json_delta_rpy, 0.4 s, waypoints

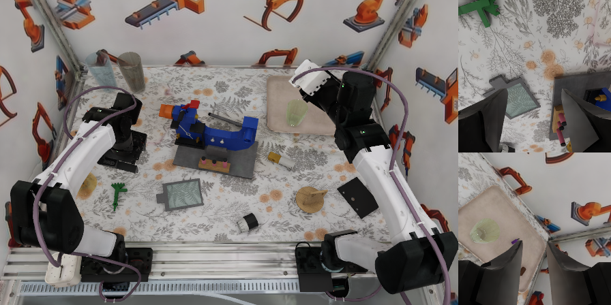R 392 -250 331, 94 24 -26, 35 -61 71, 28. L 268 258 132, 19 21 -96, 97 -20 15, 64. Camera -172 7 954, 49 -2 -87, -1 -100 2

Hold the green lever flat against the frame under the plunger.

{"right": {"position": {"x": 67.0, "y": -78.3, "z": -30.5}, "rotation": {"roll": 21.3, "pitch": 2.3, "yaw": -21.0}}, "left": {"position": {"x": -44.8, "y": 58.9, "z": -73.0}, "rotation": {"roll": 25.0, "pitch": 2.0, "yaw": 16.6}}}
